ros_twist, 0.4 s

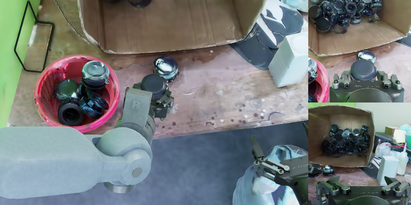R 421 -219 151, 95 12 -28, 13 -99 0, 103. L 581 7 59, 74 -25 -62, -33 -95 -1, 60. Camera 117 51 967, 42 -4 -90, -9 -100 0

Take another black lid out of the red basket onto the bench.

right_twist: {linear: {x: 0.000, y: 0.000, z: 0.000}, angular: {x: 0.00, y: 0.00, z: 0.00}}
right_gripper: {position: 0.103}
left_twist: {linear: {x: 0.005, y: 0.002, z: -0.073}, angular: {x: -0.02, y: -0.01, z: 0.04}}
left_gripper: {position: 0.046}
